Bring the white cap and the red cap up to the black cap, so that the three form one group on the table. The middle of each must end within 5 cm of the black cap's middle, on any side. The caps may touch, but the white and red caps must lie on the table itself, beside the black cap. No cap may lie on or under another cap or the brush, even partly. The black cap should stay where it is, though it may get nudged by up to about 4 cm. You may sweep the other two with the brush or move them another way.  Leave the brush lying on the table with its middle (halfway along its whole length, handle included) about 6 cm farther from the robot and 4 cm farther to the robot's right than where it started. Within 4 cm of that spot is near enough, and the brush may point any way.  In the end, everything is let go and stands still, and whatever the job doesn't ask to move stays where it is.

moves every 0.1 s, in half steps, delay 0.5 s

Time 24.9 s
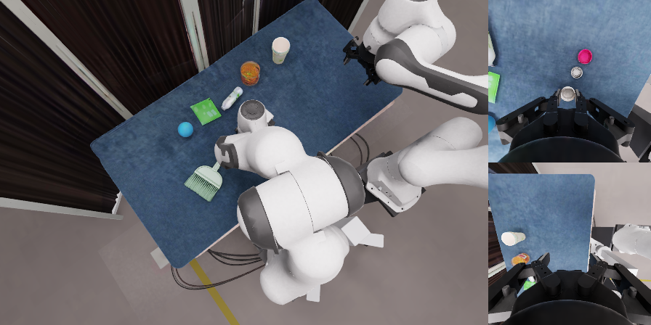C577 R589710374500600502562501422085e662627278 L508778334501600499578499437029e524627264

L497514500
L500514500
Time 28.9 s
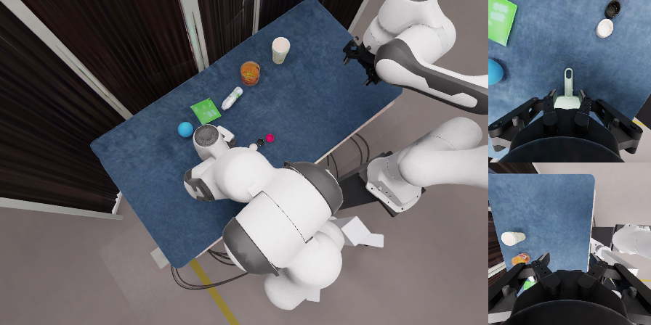C577 R589710374500600502562501422085e662627278 L474777316500600500583500444048e516626257

L500522500500498500500
L500526500
L497518500
L497512500
L497512500
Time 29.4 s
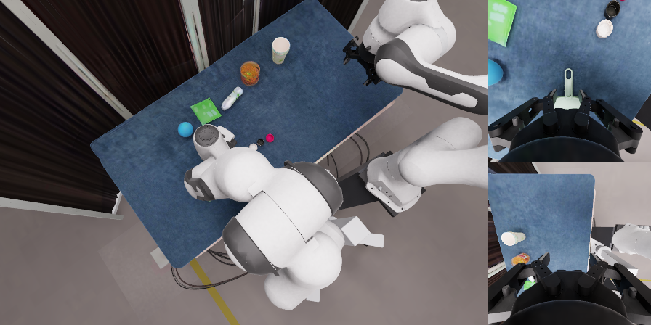C577 R589710374500600502562501422085e662627278 L474777316500600500583500444048e516626257

L500516500
L497514500
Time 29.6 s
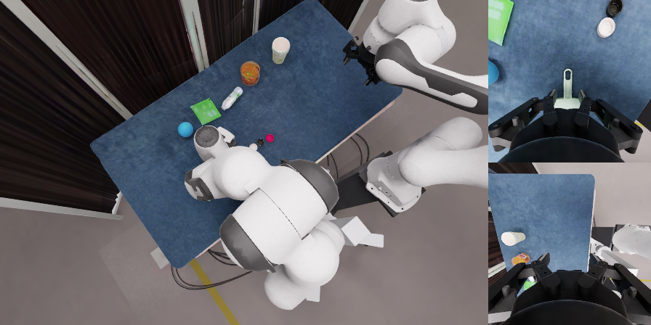C577 R589710374500600502562501422085e662627278 L475780316501600500583500444048e515627258

L497508500500498500460
L497504500500498500460
